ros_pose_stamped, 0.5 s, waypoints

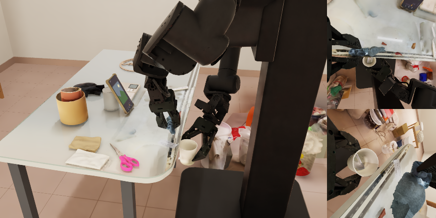R 106 126 -98, 47 59 -66, 79 -62 0, 63. L 162 164 60, -17 -34 -92, -98 0 18, 17. Camera 52 1114 678, 12 -86 -49, -99 -14 0
right_pose: {position: {x: 0.1055, y: 0.1256, z: -0.0981}, orientation: {x: -0.818, y: -0.398, z: -0.374, w: 0.180}}
right_gripper: {position: 0.0633}
left_pose: {position: {x: 0.1622, y: 0.1641, z: 0.0600}, orientation: {x: 0.706, y: -0.681, z: 0.058, w: 0.187}}
left_gripper: {position: 0.0171}

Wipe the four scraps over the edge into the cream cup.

right_pose: {position: {x: 0.1040, y: 0.0891, z: -0.0994}, orientation: {x: -0.820, y: -0.397, z: -0.372, w: 0.180}}
right_gripper: {position: 0.0527}
left_pose: {position: {x: 0.2214, y: 0.1180, z: 0.0715}, orientation: {x: 0.667, y: -0.719, z: 0.058, w: 0.186}}
left_gripper: {position: 0.0000}
